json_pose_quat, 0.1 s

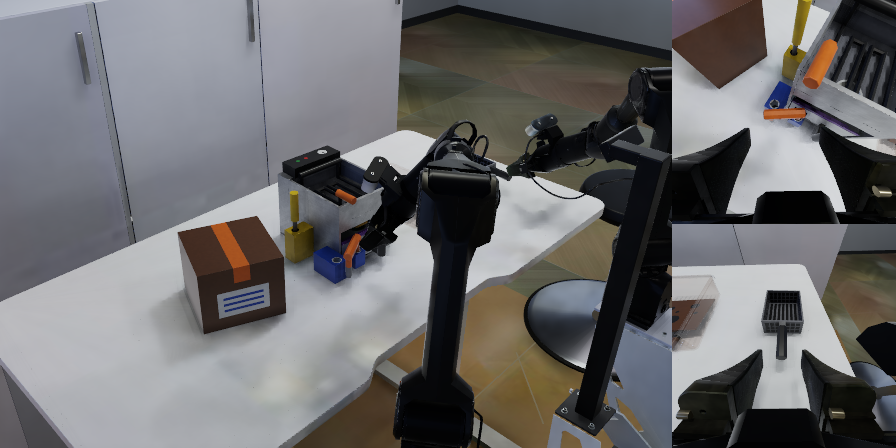R 367 -449 75, 82 -5 -57, -5 -100 0, 44. L 353 32 115, 54 22 -81, 46 -89 7, 81. Camera -366 801 762, 63 -58 -52, -68 -73 0
{"right": {"position": [0.367, -0.449, 0.075], "rotation": [0.014, 0.886, -0.023, 0.464], "gripper": 0.044}, "left": {"position": [0.353, 0.032, 0.115], "rotation": [0.040, -0.923, -0.235, -0.303], "gripper": 0.081}}

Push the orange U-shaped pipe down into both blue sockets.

{"right": {"rotation": [0.015, 0.885, -0.023, 0.464], "gripper": 0.045}, "left": {"position": [0.363, 0.035, 0.103], "rotation": [0.044, -0.919, -0.242, -0.308], "gripper": 0.082}}
